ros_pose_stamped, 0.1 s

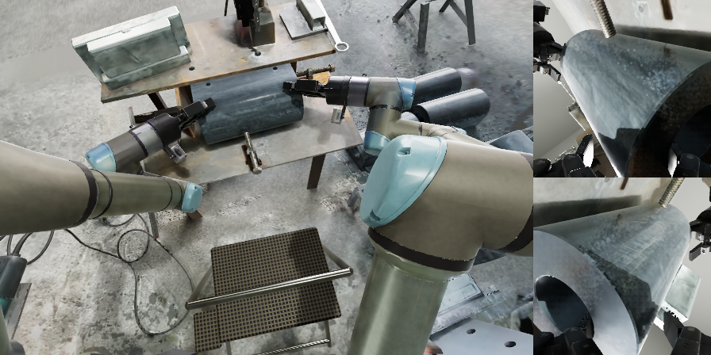R 791 -35 141, 23 95 -19, -56 29 77, 70. L 706 193 144, 78 -58 -25, 18 58 -79, 71. Camera 206 -56 730, 44 9 -89, 9 -99 -5
right_pose: {position: {x: 0.7912, y: -0.0349, z: 0.1415}, orientation: {x: -0.163, y: 0.755, z: 0.572, w: 0.275}}
right_gripper: {position: 0.0700}
left_pose: {position: {x: 0.7064, y: 0.1931, z: 0.1440}, orientation: {x: -0.126, y: 0.779, z: -0.441, w: 0.427}}
left_gripper: {position: 0.0706}

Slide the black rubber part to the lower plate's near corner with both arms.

right_pose: {position: {x: 0.7907, y: -0.0359, z: 0.1415}, orientation: {x: -0.163, y: 0.756, z: 0.572, w: 0.275}}
right_gripper: {position: 0.0703}
left_pose: {position: {x: 0.7079, y: 0.1915, z: 0.1421}, orientation: {x: -0.126, y: 0.779, z: -0.441, w: 0.427}}
left_gripper: {position: 0.0703}
